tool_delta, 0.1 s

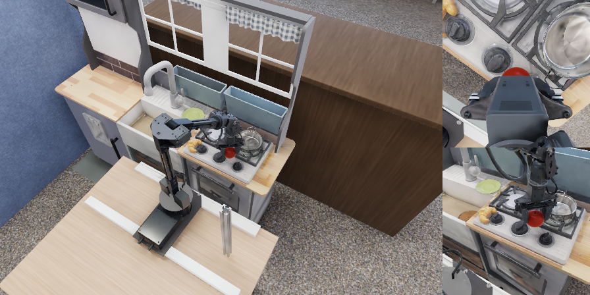R 27 890 684, 0 100 0, 99 0 16, 43. Camera 958, 0 79 62, 100 0 0

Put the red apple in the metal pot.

R500502495499500501457
